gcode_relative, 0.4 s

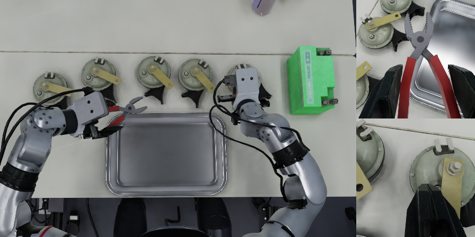R 382 -161 57, 68 5 -73, 9 -100 1, 0. L 296 130 154, 21 -71 -67, -95 -32 4, 51. Camera 150 0 915, 18 -1 -98, -2 -100 1

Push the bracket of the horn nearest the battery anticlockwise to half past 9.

T1 G91 G1 X-7.8 Y-40.1 Z0.0 A0.3 B0.2 C0.2 S0.0
T2 G91 G1 X0.0 Y0.0 Z0.0 A0.0 B0.0 C0.0 S47.6
